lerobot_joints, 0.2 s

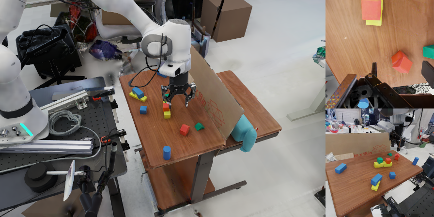R joints 38 44 -46 -111 23 140 81, 603 -103 116, -5 -24 -97, 99 -14 -2, 67. Camera 346 -739 837, 19 65 -73, 96 -29 -1
{"j1.pos": 38.1, "j2.pos": 44.3, "j3.pos": -46.2, "j4.pos": -110.8, "j5.pos": 23.4, "j6.pos": 140.3, "j7.pos": 80.6, "grip.pos": 76}

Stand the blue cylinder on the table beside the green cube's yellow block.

{"j1.pos": 32.4, "j2.pos": 39.3, "j3.pos": -43.5, "j4.pos": -115.2, "j5.pos": 25.6, "j6.pos": 144.3, "j7.pos": 70.7, "grip.pos": 75}
